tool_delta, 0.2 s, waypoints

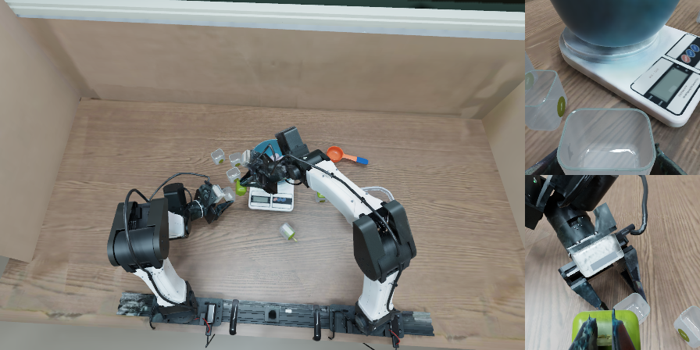R -56 738 357, -87 49 -9, -5 9 99, 10. L -125 876 369, 75 39 54, 57 4 -82, 44. Camera 928, 0 89 46, 100 0 0

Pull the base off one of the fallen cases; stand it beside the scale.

R485496491484497530490 L491490527501507491456
